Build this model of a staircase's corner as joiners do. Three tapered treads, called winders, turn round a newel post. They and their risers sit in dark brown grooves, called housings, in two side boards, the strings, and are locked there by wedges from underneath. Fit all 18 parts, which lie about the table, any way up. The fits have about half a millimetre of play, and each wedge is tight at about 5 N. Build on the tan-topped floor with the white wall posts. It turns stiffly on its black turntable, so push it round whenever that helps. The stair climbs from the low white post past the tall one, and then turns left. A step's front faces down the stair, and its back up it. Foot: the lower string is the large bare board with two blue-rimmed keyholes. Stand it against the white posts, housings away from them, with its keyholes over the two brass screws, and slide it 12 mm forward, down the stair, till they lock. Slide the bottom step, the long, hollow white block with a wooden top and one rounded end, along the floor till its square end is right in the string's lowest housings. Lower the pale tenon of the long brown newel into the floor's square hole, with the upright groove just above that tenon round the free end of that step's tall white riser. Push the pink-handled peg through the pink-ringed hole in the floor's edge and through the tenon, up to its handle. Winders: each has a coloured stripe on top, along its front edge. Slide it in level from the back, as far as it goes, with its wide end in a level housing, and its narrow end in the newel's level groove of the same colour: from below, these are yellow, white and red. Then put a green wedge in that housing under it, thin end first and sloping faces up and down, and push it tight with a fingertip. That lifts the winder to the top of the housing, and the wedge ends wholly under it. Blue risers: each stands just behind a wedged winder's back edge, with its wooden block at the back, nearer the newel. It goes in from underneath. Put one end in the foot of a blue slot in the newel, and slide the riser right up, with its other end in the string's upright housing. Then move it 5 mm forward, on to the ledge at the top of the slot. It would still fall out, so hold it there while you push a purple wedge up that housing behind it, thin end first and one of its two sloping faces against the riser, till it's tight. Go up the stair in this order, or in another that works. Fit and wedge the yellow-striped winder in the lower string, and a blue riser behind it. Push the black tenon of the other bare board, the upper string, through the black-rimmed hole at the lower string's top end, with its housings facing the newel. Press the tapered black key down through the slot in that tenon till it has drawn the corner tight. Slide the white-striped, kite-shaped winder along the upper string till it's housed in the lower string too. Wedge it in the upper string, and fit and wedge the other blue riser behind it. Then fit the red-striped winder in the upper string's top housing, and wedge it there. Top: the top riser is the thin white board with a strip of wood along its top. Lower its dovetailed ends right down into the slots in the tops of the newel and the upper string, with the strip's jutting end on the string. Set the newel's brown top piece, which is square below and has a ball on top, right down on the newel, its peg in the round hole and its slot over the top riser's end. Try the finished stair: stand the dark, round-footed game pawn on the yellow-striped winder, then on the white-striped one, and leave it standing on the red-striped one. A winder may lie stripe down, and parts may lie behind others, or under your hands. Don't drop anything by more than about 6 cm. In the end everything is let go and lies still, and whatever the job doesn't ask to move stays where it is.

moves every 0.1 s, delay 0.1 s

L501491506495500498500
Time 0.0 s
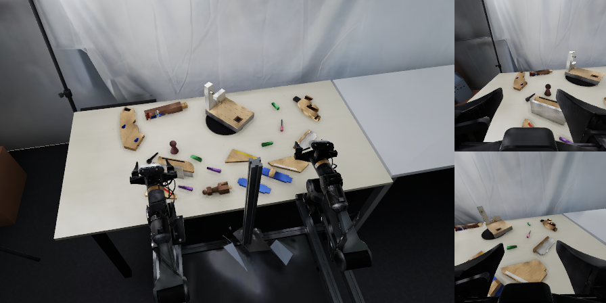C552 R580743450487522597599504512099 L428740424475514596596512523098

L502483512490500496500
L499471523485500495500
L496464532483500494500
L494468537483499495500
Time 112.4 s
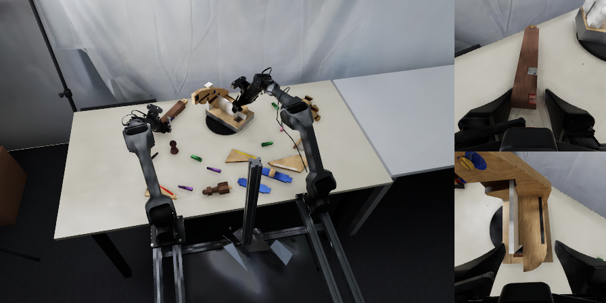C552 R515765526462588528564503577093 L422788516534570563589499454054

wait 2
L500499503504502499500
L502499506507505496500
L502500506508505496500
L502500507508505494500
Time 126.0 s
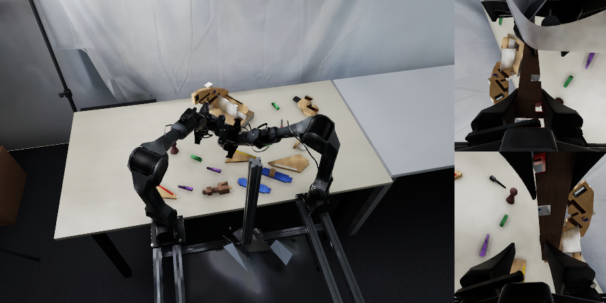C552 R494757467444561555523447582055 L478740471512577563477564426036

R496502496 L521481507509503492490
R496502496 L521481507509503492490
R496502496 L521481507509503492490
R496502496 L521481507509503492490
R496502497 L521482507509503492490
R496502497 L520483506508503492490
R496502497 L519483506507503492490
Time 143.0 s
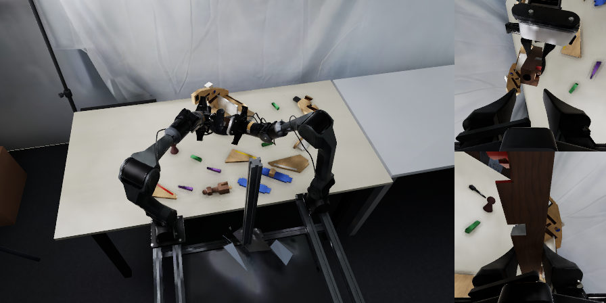C552 R502749485430534563532437571036 L479725466520566572496574433048

R518485513493505516490 L480516486492486492500
R510485522492505517490 L479515484492484490500
R510486532489505519490 L476514483492482487500
R509489537488505520490 L475514483493482487500
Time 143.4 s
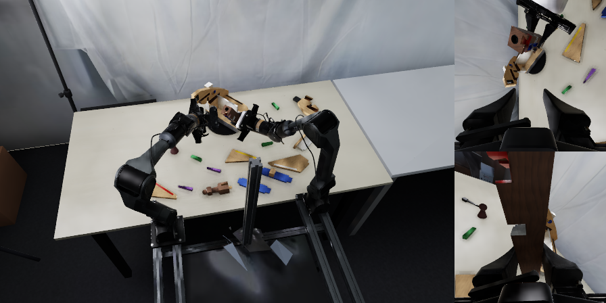C552 R508747490429529564546451574036 L473725463518565574517572432048

R509490538487504520490 L475514483493482487500
R510491538486504519490 L477514482494481487500
R513493537485504519490 L478514483494481486500
R515495536485503518490 L477514483494481486500
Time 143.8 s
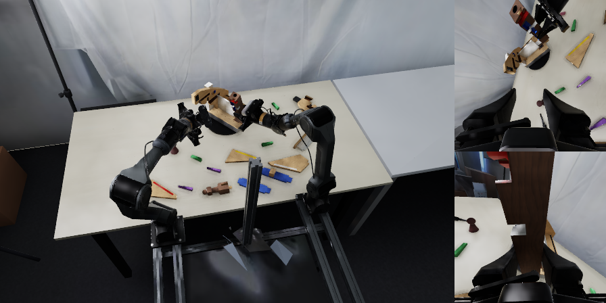C552 R511746500428526564557471577036 L467724459515564576540566437048

R514498534486502516490 L478514483495482486500
R512499532487502514490 L480513484496483485500
R503500527492501510490 L481512484497483485500
R495499523496501507490 L482511485497483484500
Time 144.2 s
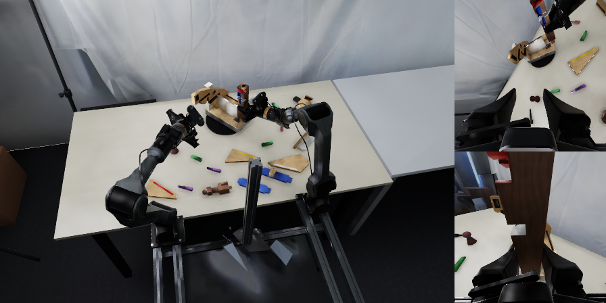C552 R515749511426526562564497577036 L461724455511560579566555448048

R494497515500500504490 L483511486498483484500
R496494509 L483511486498483484500
R498492505 L484511486498483484500
R498491504 L485512486498483484500
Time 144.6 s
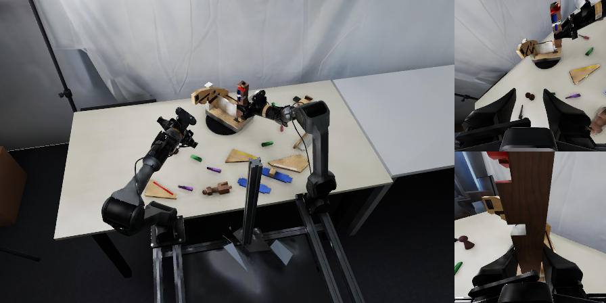C552 R514750514426525562564498577036 L457723451509557582582542462048

R499491504 L485513486498484483500
R499492504 L486514487497485484500
R498492504 L490514490497489490500
R499492504 L491514491497490491500
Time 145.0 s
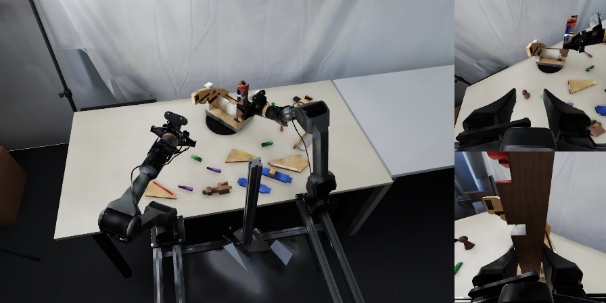C552 R514750514426525562564499577036 L453722448506553585595524478048

R499492504 L490515491497491492500
R499492504 L490516490496491492500
R499492504 L492516492496493494500
R499492504 L492515492497492493500
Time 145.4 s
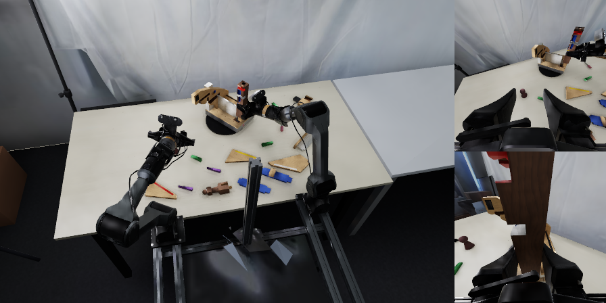C552 R514750515426525562564499577036 L451722446505550587599511488048

R499493503 L491515491497491492500
R500496502 L493515493496493495500
R501498501 L494515495495495499500
L495516495495497502500
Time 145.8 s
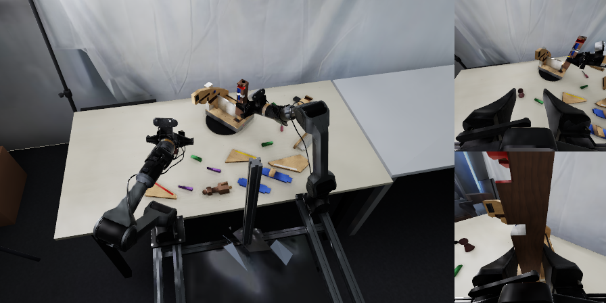C552 R513748515425523562564498577036 L450721444504547588600501495048

L494516496494498503500
L494517496494498504500
L495517496494499504500
L495516496494499503500
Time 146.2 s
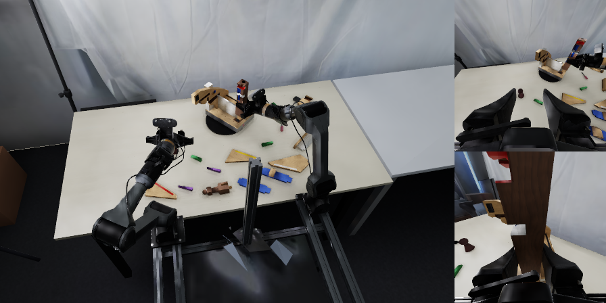C552 R513748515425523562564498577036 L450721444504546589600500495048

L495516496494499504500
L495516496494499504500
L495516496494499503500
L495516497494499503500
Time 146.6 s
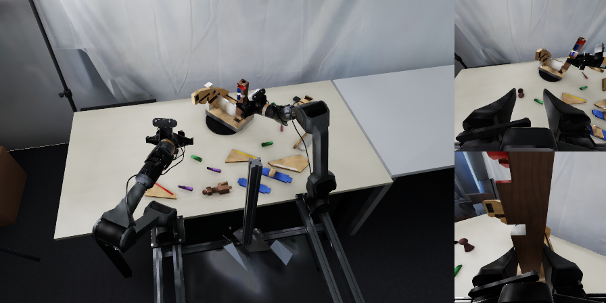C552 R514748515425523562564498577036 L450721444504546588600501495048

L496516497495499503500
L497515497495499503500
L496515497495499503500
L497515497495499503500
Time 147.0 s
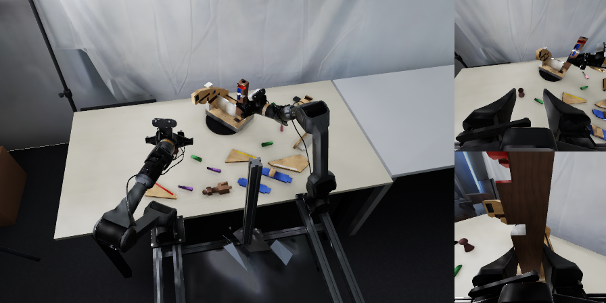C552 R514748515425523562564498577036 L449721444504547588600500496048

L496515497495499503500
L496515497495499503500
L496515497495499504500
L496515497495499504500
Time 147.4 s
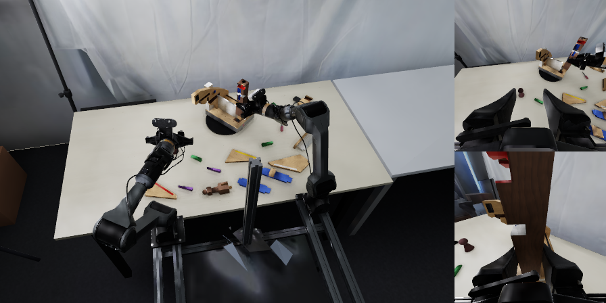C552 R514748515425523562564498577036 L449721444504547588600500496048

L496515497495499503500
L496515497495499503500
L496516497494499504500
L496516496494499504500
L496516496495499503500
L496515497495499503500
L495516497494499503500
L496515497494499504500
L496515497495499504500
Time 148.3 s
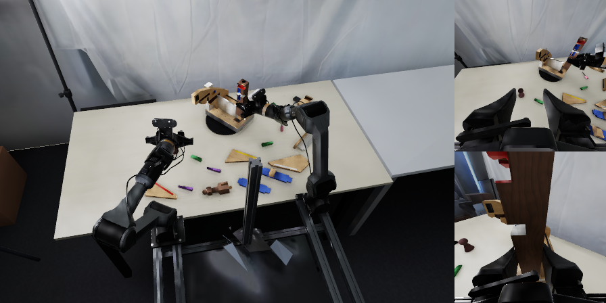C552 R514748515425523562564498577036 L449721444503547588600501496048

L497515497495499503500
L496515497495499503500
L496515497495499503500
L496515497494499504500
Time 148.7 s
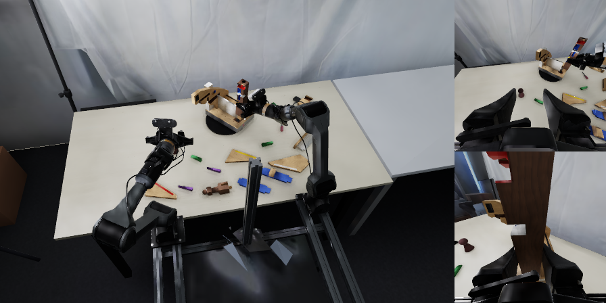C552 R514748515425523562564498577036 L450721444504546588600500496048

R499503500 L496515497494499504500
R498505501499500499490 L496515497495499504500
R497508502 L496515497495499504500
R497511503498500498490 L496515497494499503500
R497512502497500498490 L495516497494499503500
R497513501497500498490 L495516497494499503500
R496513501 L496515497495499503500
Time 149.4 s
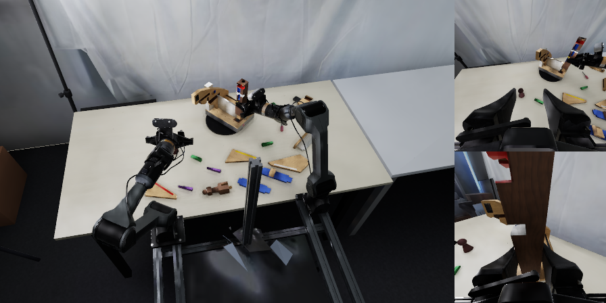C552 R513749516425523562564498577036 L449721444504547588600501496048

R497512501 L497515497495499503500
R498510500 L497514497495499503500
R499509500 L497515497495499503500
R499508500 L497515497495499504500
